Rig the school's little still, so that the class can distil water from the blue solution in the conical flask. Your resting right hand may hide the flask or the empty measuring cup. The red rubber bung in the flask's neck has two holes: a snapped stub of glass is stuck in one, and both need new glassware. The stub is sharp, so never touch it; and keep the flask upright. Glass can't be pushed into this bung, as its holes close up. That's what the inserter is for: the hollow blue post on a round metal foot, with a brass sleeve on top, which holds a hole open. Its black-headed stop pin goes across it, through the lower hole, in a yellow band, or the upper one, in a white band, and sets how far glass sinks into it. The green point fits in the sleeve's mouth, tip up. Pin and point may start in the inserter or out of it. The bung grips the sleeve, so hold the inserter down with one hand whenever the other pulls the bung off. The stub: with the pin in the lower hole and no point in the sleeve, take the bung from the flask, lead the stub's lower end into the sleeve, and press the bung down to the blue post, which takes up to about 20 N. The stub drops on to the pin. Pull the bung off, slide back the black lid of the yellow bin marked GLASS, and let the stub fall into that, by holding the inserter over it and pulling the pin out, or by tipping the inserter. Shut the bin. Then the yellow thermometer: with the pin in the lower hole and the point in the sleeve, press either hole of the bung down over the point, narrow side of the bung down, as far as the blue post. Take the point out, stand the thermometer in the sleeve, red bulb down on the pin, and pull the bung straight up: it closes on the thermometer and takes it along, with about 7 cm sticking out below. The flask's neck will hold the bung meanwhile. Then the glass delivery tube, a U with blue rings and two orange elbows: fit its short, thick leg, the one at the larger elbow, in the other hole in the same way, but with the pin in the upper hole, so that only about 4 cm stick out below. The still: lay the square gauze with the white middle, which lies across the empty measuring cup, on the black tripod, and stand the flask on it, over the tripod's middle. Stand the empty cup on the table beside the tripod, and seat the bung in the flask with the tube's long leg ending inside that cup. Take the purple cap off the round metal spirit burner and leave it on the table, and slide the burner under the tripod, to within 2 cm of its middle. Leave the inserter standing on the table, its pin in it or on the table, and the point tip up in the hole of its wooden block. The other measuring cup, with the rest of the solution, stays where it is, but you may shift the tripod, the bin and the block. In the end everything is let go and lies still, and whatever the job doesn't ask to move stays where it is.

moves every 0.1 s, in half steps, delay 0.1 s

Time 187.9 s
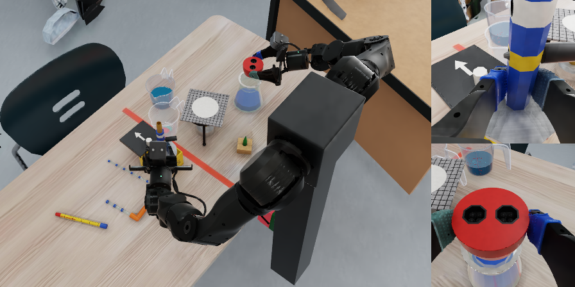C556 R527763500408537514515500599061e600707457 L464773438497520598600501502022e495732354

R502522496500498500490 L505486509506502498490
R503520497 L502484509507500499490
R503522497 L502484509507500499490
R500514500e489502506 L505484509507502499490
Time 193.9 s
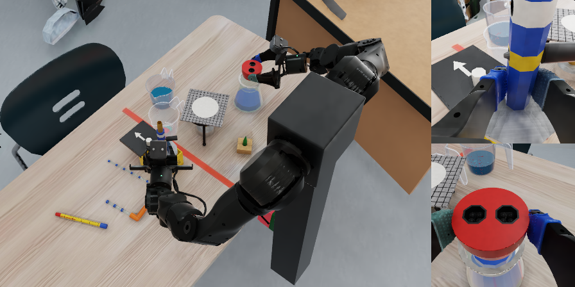C556 R527765500407535513514500599061e597709458 L464773438498521598600501502022e495732354

L502484509507502499490
L501484507507500499490
L502484509507500499490
L502484509506500498490
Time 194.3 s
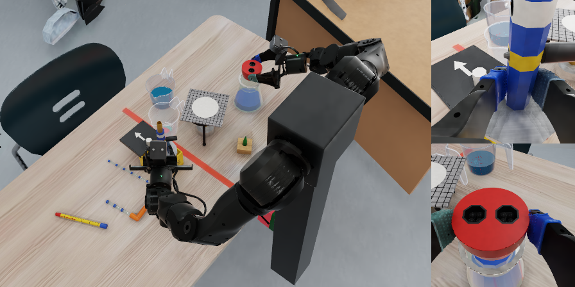C556 R526765500407535513514500599061e597709458 L464773438497520598600501502022e495732354

L503486507506502498490
L503484507507502499490
L501484507507500499490
L501484507507500499490
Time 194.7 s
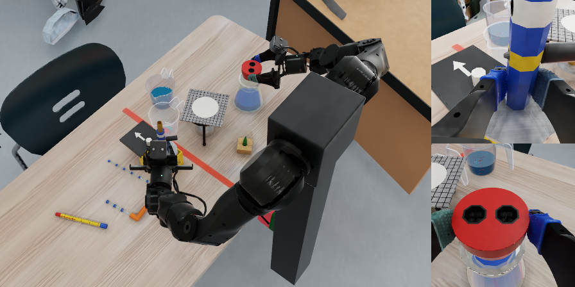C556 R526765500407535513514500599061e597709458 L464773438498521598600501502022e495732354

L502486506507502499490
R499508498 L503486507507502499490
R499514498 L502484509507500499490
R500518500502500499490 L502484509507500499490
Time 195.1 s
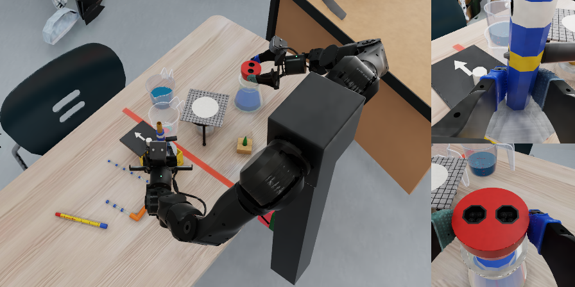C556 R526767499407534512513501599061e597710458 L464773438497520598600501502022e495732354

R501516504 L503484510506502498490
R501514504503498500490 L503484507506502498490
R501514504 L502484509507500499490
R502512506 L502482509507500499490
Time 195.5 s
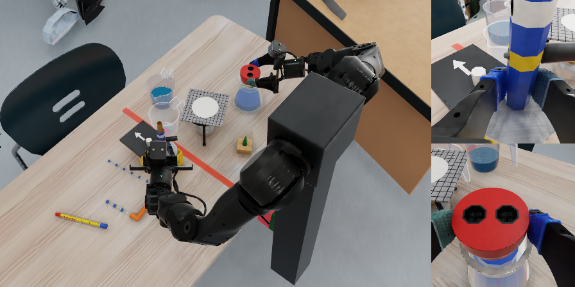C556 R526770499407534511512500599061e595712458 L464773438498521598600501502022e495732354

R501510504 L502484509507500499490
R501510504 L501486507507500499490
R501512504 L499486506507500499490
R500508503 L501486507507500499490
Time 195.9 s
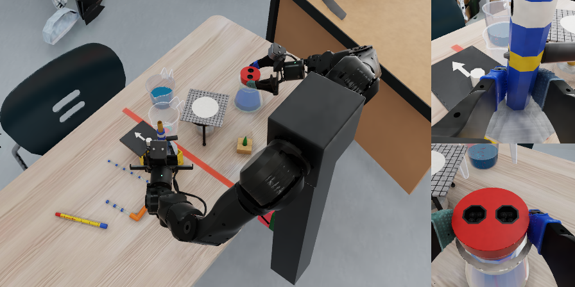C556 R526772499407534512513500599061e593714457 L464773438498520598600501502022e495732354

L502484509507500499490
L502484509507502499490
L503484507507502499490
L502484509507500499490
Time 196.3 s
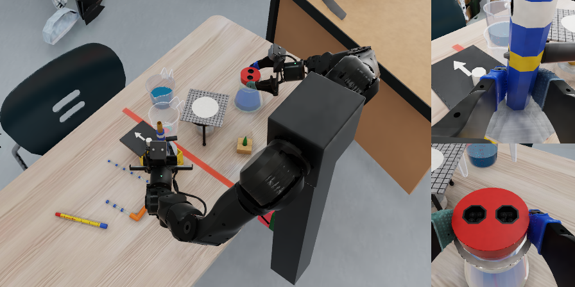C556 R526772499407534512513500599061e593715457 L464773438497520598600501502022e495732354

L502484509507500499490
L503484510506502498490
L503484507506502498490
L502484509507500499490
L502484509507500499490
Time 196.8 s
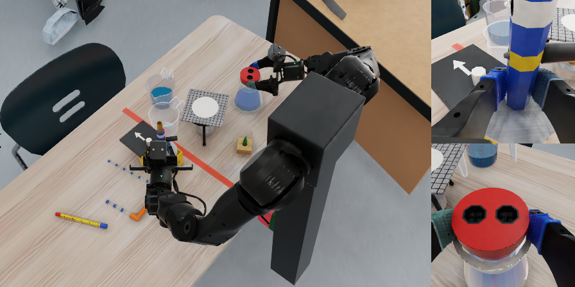C556 R526772499407534512513500599061e592715457 L464773438498521598600501502022e495732354

L502484509507500499490
L502484509507500499490
L502484509507500499490
L503486507507502499490
L503484507507502499490
L502488506
L499490506
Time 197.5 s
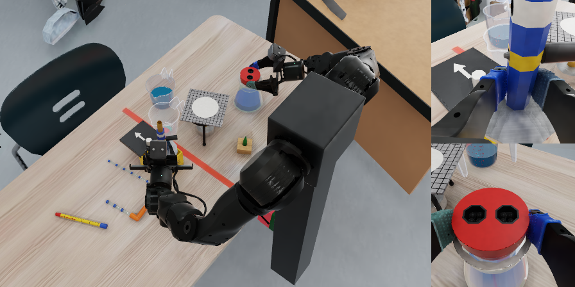C556 R526772499407534512513500599061e592715457 L464772438498519598600501502022e495732354

L501490507
L501488507
L501488507
L502488506
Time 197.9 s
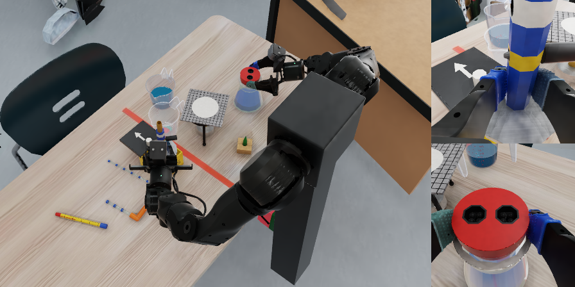C556 R526772499407534512513500599061e592715457 L464772438498519598600501502022e495732354

L502488506
L502490506
L502492506
L501490504
R501500502500500500517 L501490507
R503500500500500500517 L502490506
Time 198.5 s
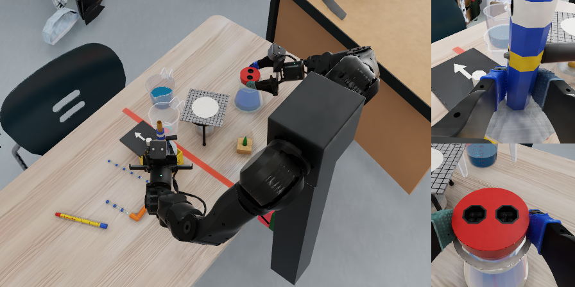C556 R526772499407534512513500599063e592715457 L464772438498519598600501502022e495732354

R503498500500500500513 L502490506
L502490506
R533492496 L502490506
R559482493 L502490506
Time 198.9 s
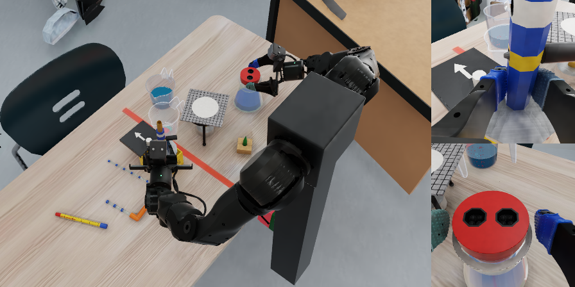C556 R526771499406532511512500599076e594713457 L464772438498519598600501502022e495732354

R563486495 L502490506
R529470485499500496500 L502490506
R497450471499496496500 L502490506
R473460457501492494500 L502490506
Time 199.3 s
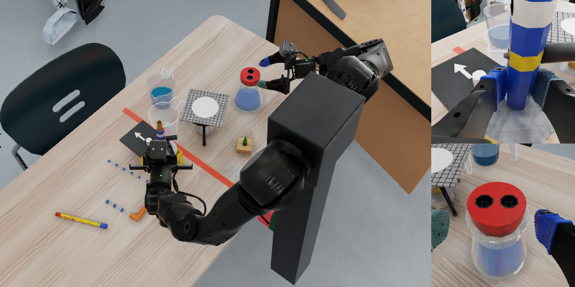C556 R533765496407535510511500599076e600707457 L464772438498519598600501502022e495732354

R460484450501492494500 L502490506
R450500438497492493500 L502492506
R473500463499496496500 L501494504
R472496466502494496500 L500496503
